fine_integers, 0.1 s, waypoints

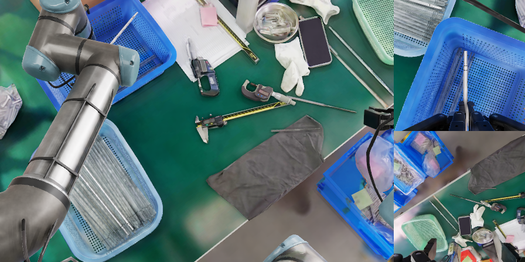R 371 -363 432, 50 -2 -87, 2 100 -1, 88. L 625 271 154, 0 0 -100, 59 81 0, 6. Camera 73 17 1257, 31 -1 -95, -3 -100 0
37134,-36312,43209,176,26196,-166,8759,62541,27077,15383,9789,29816,48,576

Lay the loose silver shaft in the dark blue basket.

37134,-36313,43211,175,26196,-166,8760,64642,30007,7383,10081,29714,38,0
